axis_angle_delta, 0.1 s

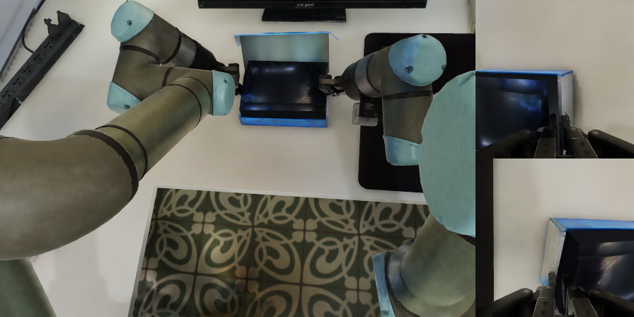R 479 -206 75, 48 22 -85, 23 90 37, 9. L 566 -6 70, -9 -47 -88, 40 79 -47, 8. Camera 12 12 902, 42 3 -91, -27 -95 -16

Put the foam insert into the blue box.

right position: -0.1 0.2 -0.3; rotation: 0.34 -0.81 0.47 1.2; gripper: 1.0
left position: -0.1 -0.3 0.1; rotation: -0.19 -0.98 -0.06 1.3; gripper: 0.8
